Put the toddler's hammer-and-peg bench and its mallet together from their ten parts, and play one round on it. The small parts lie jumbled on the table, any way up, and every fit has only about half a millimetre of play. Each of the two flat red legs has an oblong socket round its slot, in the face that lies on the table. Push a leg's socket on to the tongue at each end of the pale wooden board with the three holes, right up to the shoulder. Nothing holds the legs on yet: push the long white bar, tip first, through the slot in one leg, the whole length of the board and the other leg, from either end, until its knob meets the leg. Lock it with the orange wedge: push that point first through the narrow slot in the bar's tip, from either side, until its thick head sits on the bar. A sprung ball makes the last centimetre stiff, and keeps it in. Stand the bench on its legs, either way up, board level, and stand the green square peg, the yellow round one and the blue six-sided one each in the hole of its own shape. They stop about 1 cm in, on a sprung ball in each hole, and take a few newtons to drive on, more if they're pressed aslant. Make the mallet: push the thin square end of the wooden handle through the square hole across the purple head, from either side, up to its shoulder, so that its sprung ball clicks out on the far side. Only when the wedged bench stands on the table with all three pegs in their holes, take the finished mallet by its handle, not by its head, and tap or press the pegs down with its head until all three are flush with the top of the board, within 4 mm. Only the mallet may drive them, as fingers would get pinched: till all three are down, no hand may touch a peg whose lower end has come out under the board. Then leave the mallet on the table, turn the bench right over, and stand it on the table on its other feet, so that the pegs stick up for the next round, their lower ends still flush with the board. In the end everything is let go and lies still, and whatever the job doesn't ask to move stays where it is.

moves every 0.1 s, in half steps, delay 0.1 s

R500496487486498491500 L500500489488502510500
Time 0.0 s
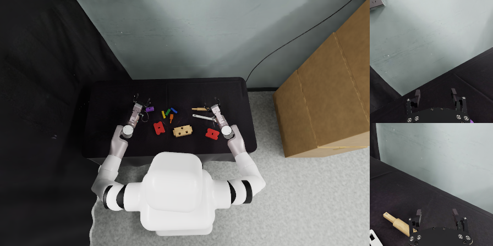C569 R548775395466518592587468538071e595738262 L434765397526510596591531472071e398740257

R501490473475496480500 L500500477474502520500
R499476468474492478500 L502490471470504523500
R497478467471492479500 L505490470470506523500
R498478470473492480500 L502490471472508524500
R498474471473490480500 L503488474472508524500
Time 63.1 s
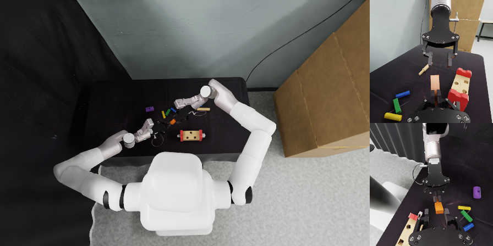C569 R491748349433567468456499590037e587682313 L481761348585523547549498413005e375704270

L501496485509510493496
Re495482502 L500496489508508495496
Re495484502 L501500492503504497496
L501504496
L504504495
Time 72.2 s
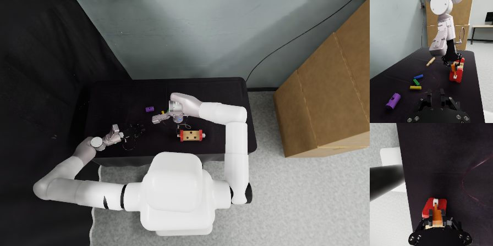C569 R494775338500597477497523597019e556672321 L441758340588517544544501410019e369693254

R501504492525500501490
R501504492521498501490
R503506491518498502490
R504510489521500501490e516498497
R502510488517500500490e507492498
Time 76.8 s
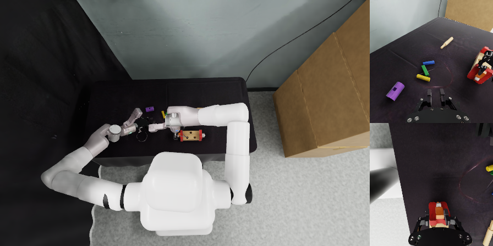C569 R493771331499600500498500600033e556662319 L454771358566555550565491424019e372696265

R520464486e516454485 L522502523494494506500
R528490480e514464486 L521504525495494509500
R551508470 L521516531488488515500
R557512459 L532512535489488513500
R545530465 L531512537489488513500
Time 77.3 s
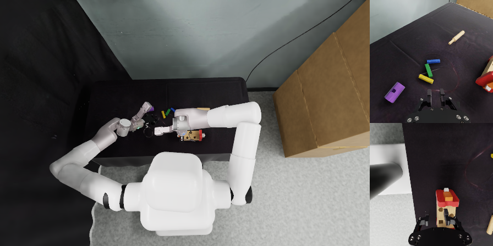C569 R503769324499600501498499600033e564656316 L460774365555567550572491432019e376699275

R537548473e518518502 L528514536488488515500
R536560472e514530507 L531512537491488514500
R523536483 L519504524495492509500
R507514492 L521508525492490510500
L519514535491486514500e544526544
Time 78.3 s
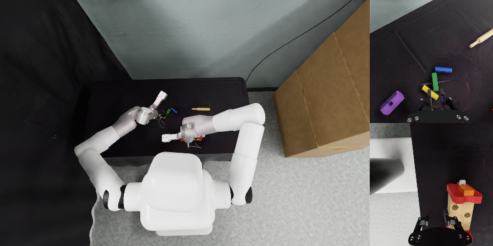C569 R509778319499600501498499600033e569660317 L469781377531583546585497448019e392708293

L512504515498494506500
L508504513498494506500
L509504512496496505500
L509504512496496505500
L507502515498496506500
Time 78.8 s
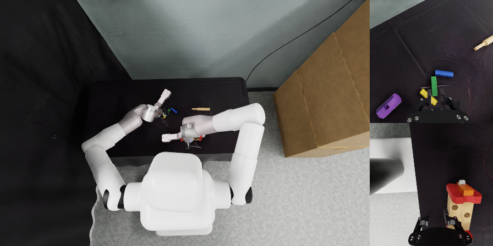C569 R509778319499600501498499600033e569660317 L471783380525586545588499452019e397709298

L505500510
L501496504
L497496501
L497496501
L497498501
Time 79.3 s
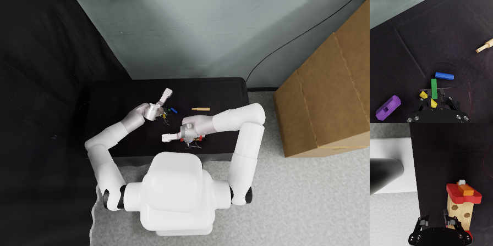C569 R509778319498600501498499600033e569660317 L472783381523586545588500453019e400710299

L497498503
L497498501
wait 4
L501524504
L504548508
L506560502
L506552500
L506536502
L504528499
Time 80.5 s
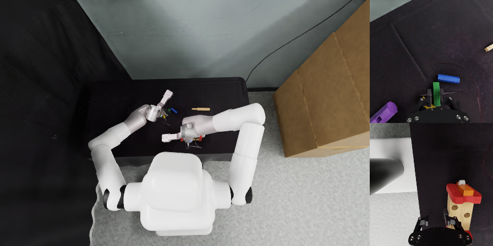C569 R509778319498600501498499600033e569660317 L472793384523586545588501453019e403712300

L503518497
L503512497
L505506498498498499480
L503504497498498499480
L503504497500500500486
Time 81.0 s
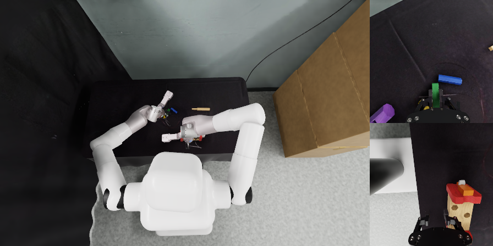C569 R509778319498600501498499600033e569660317 L472795384523586545589500454014e404713300

L503504497500500500486
L503504497500500500486
L504484495
L505464493
L511466476
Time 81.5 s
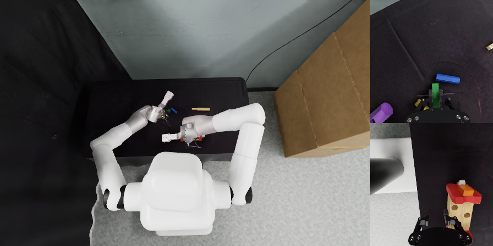C569 R509778319498600501498499600033e569660317 L474793382523587544589500453014e403713300

L516478463
L519496458
L514502467
L511504474
L509506476
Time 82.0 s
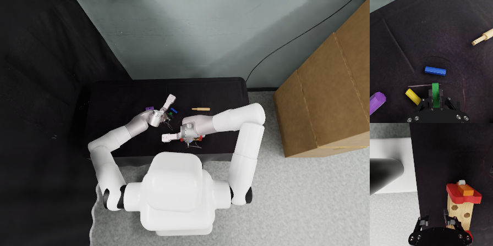C569 R509778319498600501498499600033e569660317 L477791373523587545589501454014e401714297

L507504481
L502504488
L499508496e501512492
L498512499e503514492
L500514500
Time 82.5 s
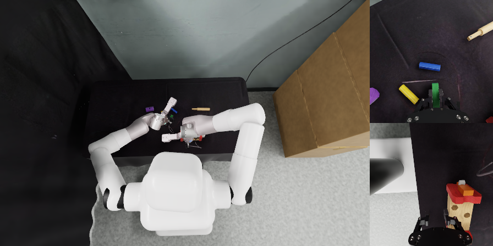C569 R509778319498600501498499600033e569660317 L478793370523586545589501454014e401716296

L502512501
L499512502
L499508502
hold
hold
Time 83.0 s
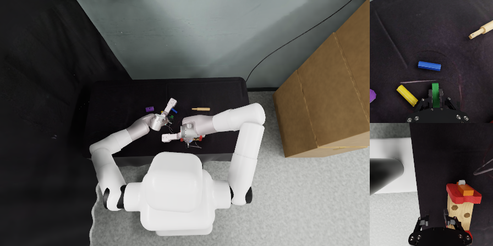C569 R509778319498600501498499600033e572660315 L479795371523586545589501454014e401718295

hold
R525500496507506511500 L498502499500500500514
R550500492513514524500 L498502499500500500509
R566502483510518525500e641534447 L495472496500500500507
R559502483508516524500e636546436 L494440494
R540502483503512520500 L494432498
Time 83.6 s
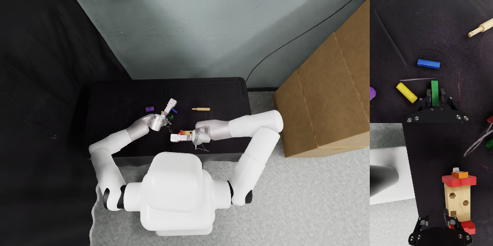C569 R519778319481598512509489599033e592664306 L478791369523587544589500454023e399717294

R546502485505514521500 L494450498513500492500
R556502486509516527500e617544387 L490462492524500487500
R568504482506520530500e624558351 L488484481529500485507
R566506477503520533500 L490498480531500484507
R564504483505520532500 L490510475529500485505
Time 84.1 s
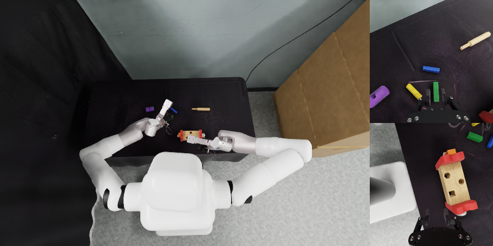C569 R532778317460589523524486596033e617675277 L477782368532572562589501454028e391716286

R563502485505518532500 L492508476530500483500
R564502487503518533500 L492508476530500483500
R568506488503520533500 L489510477529500485500
R565506492502518530500 L492510482514500490500
R555506490501514526500e494488453 L493510489
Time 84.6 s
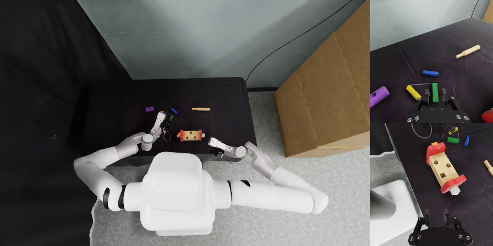C569 R546777314439572534540491591033e625684241 L475783364540550577589500454029e386718277

R544504495501510520500e498474487
R527510491497504508500
R519506494499504508500
R518500496500504511500
R522506493498504510500e502484511
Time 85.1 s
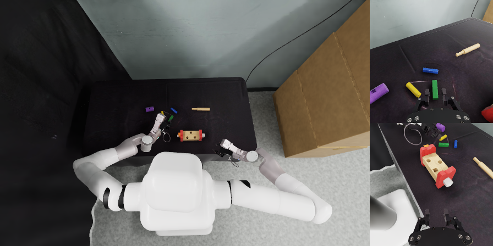C569 R554778314433563538546495589033e624682236 L475783364540550577589500454029e385718276

R517504495499502508500e503480520
R515506493500502506500
R515502495499502508500
R515502495499502508500
R512504496500502506500e502488518
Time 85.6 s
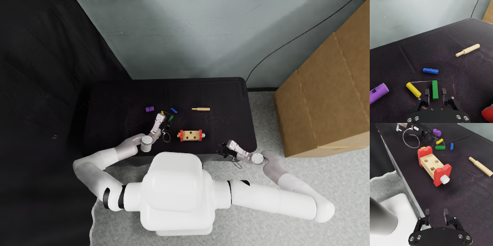C569 R558777313429558541548498587033e624680237 L475783364540550577589500454029e385718276

R504504495e502488518
R499504496
hold
hold
hold
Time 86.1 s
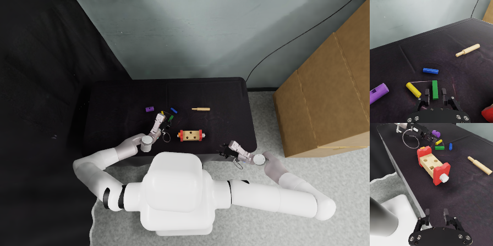C569 R559778313429557541549499587033e624679239 L475783364540550577589500454029e386719276

L509524512
L515548523499498502500
L515554518
L511546510
L506534506
L506528502
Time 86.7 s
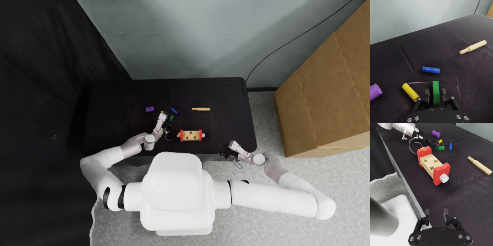C569 R559778313429557541549499587033e624679239 L477792368539550577589500455029e390723279

L506516500
L504510499
L503506499500502500471
L501504498500502500471
L501504498500500500482
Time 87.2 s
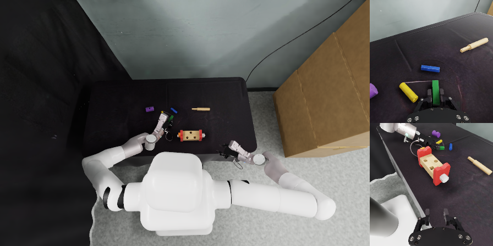C569 R559778313429557541549499587033e624679239 L478794369540550577589500454014e392724279

L501504498500500500486
L501504498499500502486
L501504498499500502486
L501488498
L501472498
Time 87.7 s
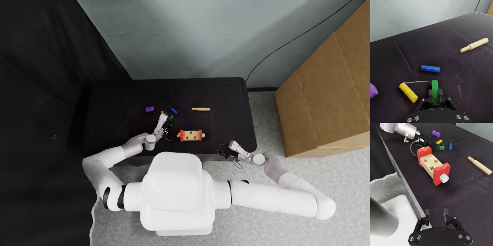C569 R559778313429557541549499587033e624679239 L478794368539550577589501454014e391723279

L499444502
L498424506
L500446506
L500476506
L497496503
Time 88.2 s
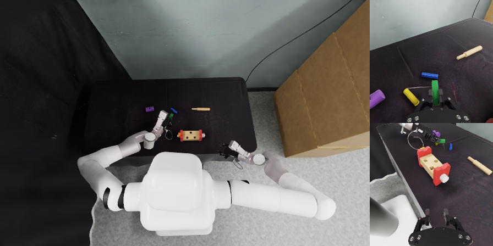C569 R559778313429557541549499587033e624679239 L478784368539550577589500454014e388720279

L497496503
L497496503
L499496502
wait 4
L521480482491510507490
L543460464481520517490
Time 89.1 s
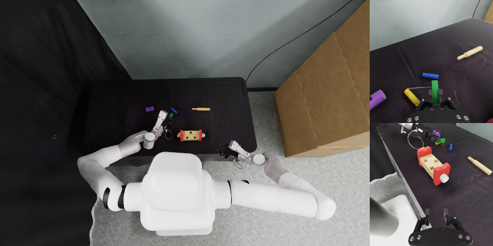C569 R559778313429557541549499587033e624679239 L479784366539555574588501452014e389719281

L555440465481526518490
L557444467481526517490
L559450466482528515490
L558454464482528515490
L537468481491516507490
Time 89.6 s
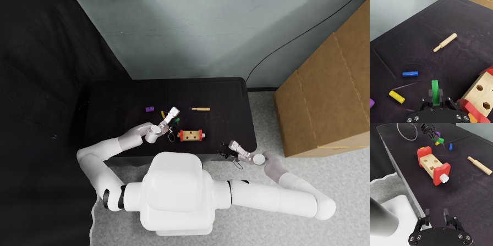C569 R559778313429557541549499587033e624679239 L491773355543575551574503433014e391712289

L538472482491518507490
L545478465480524514490
L538474482510552525490
L516484502539576533490
L497504497544582542490
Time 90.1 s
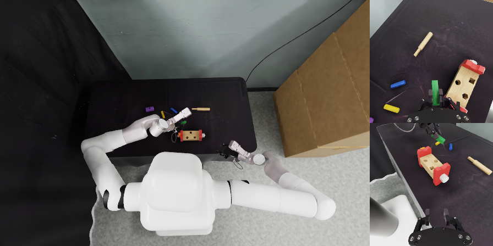C569 R559778313429557541549499587033e624679239 L500768351546580539542519411014e396703298

L494502500544580542490
L498500499544582542490
L498500499546584542490
L496500499546582542490
L496502499544582542490
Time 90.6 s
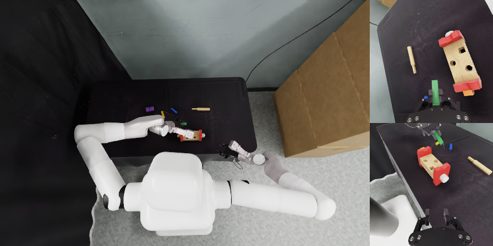C569 R559778313429557541549499587033e624679239 L499768351545580539462557427014e400682305

L496502499544582542490e529438513
L493502502544582542490e528448510
L496504499544582542490
L496502501544582542490
L496502501544582542490e526466505
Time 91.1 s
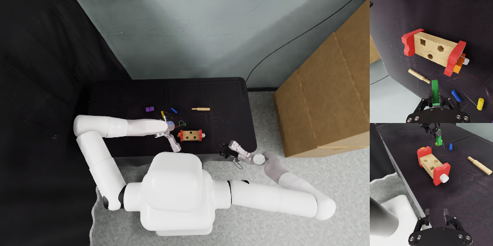C569 R559778313429557541549499587033e624679239 L499768351545581538412548503014e408667308

L495502502546582542490e518478502
L496504501543578539490
L498502499543580539490
L495502502544582542490e521480501
L496504501546582542490e510490502
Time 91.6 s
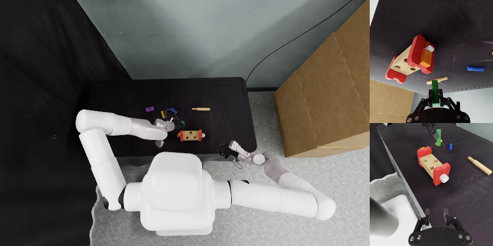C569 R559778313429557541549499587033e624679239 L499768351545581538437498577014e415658309

L516496485516556525490
L536490464488534517490
L550480469481528510490e521502507
L550482469481528510490e519514511
L549490465480526508490
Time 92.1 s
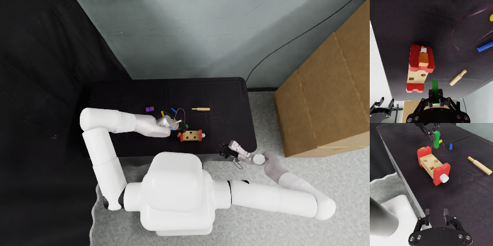C569 R559778313429557541549499587033e624679239 L507765343543588518471495595014e421656311

L551492465482528508490
L546500468482526508490
L539502474485522505490e532526516
L529504479488518504490e521532514
L521514484491510501490
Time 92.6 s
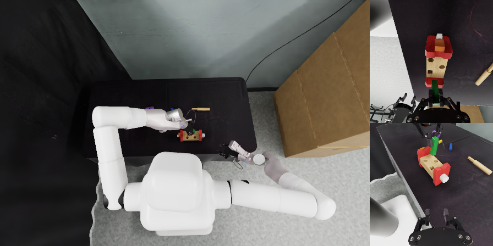C569 R559778313429557541549499587033e624679239 L517764335540592495492509599014e429659314

L513522494496504501490
L506524494497504501490
L504520495
L504518495497502501490e495530507
L503518497e495534509
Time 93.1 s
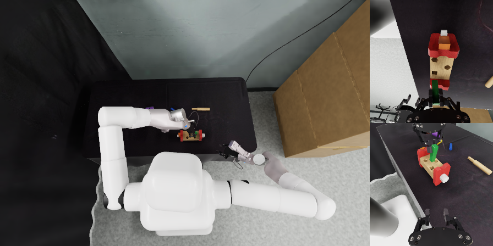C569 R559778313429557541549499587033e624679239 L519768334539592492496510599014e432663315

L505518493496502501490
L501514496
L501508498
L501506498
L501504498
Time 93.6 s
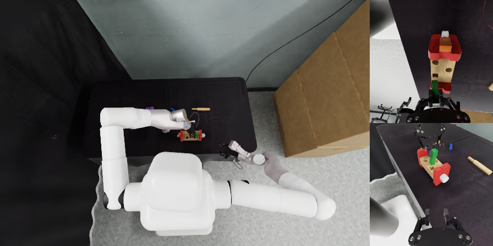C569 R559778313429557541549499587033e624679239 L520770333539592490496512599014e432667316

L500504500
hold
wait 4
L501510498
L501518498501500498490
L501518498
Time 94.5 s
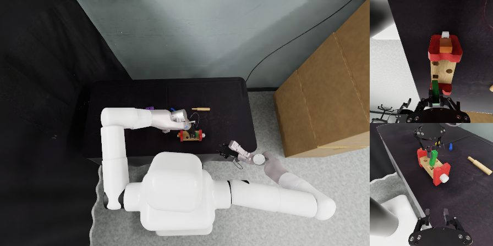C569 R559778313429557541549499587033e624679239 L520772333539592490497512599014e432668316

L498512499
L499508502e490520503
L499508504e489524502
L502504501
L503502503
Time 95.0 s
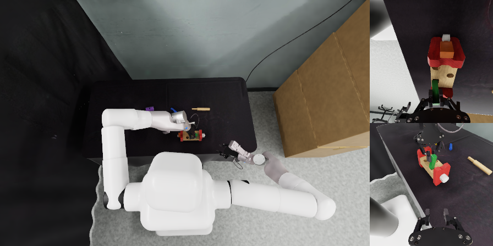C569 R559778313429557541549499587033e624679239 L520775333539592490497512599014e431672317

L504500506
L505500504
L503500503
L503500503
L499502502505500493490e477518498
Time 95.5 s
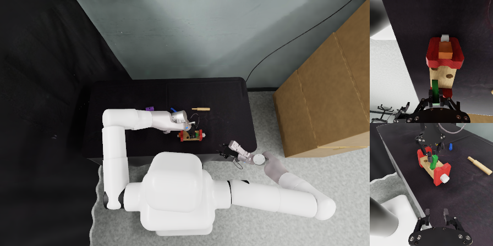C569 R559778313429557541549499587033e624679239 L520775334539592490496512599014e430673317

L497504497510500489490e459522496
L495506492514500486490
L493508491516500485490
L491510490511500487490
L493506491504500495490
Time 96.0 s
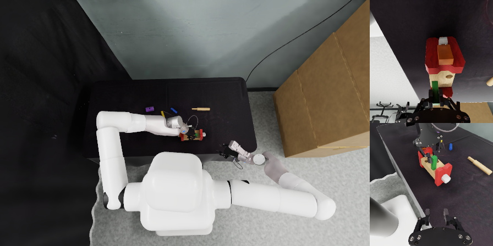C569 R559778313429557541549499587033e624679239 L520776333550587501498500600014e423676316

L495502496
hold
hold
hold
R481488518 L500502500
R460476539498502499500 L502504501501502503490
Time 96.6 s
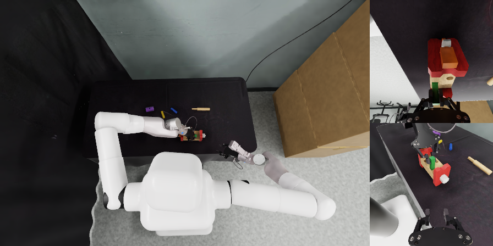C569 R558778313429558540549500587033e625679240 L519777332550587501498500600014e421677316

R449464552500504500500 L504506501501504503490
R469476531 L504504501
R469482531 L502502501500502500514
R460482545501502498500 L502500501500502500513
R444474554503502499500 L502500501500500500511
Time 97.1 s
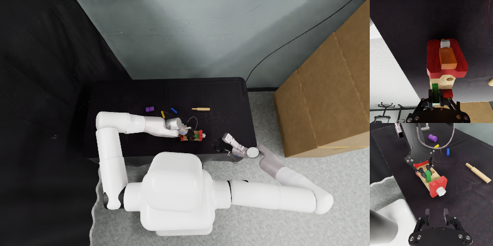C569 R548773324431559542552500586033e625680246 L519778332548588500500500600023e422676316

R465482532
R468486531 L493476495503498497500
R461488543500504500500 L484454490504494495500
R447482553 L477442492502492494500
R466488530 L486464497
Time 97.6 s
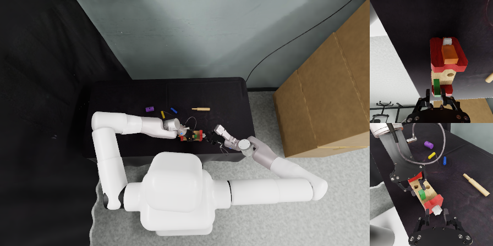C569 R537769334432559543554500584033e624682257 L517771330551586503497499600026e416674313

R467492533501502498500 L469484491505490493500
R460496545 L447492476507484488500
R447490553502502501500 L432494465505480485500
R470494536 L456496475503486491500
R469500533e487516536 L456504474502488490500
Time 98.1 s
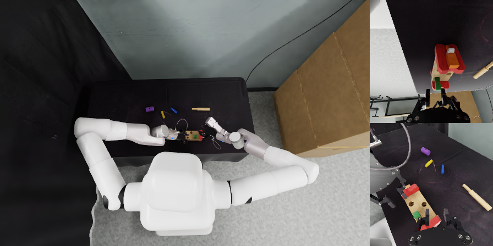C569 R527767343432559544555500584033e622684271 L506768326557581513485495599026e400675305

R460502545499504497500e480522550 L446506474505484487500
R447502551 L430512464503480486500
R467500533 L458506474502486490500e443532447
R471506534501502498500 L483506488480472491500e467538467
R460512545501506498500 L501500498463452484500
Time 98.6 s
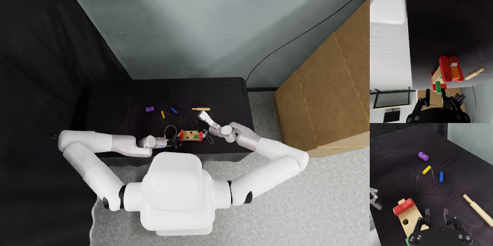C569 R519769353434560546557500582033e616688283 L496770321561576522468499595026e387680295

R447510553 L501500503457446482500
R469506531 L500500500474470489500
R471508534500502500500 L499500504476468491500
R461516543498504499500 L499498502462452486500
R449518552501504498500 L502498501457446484500
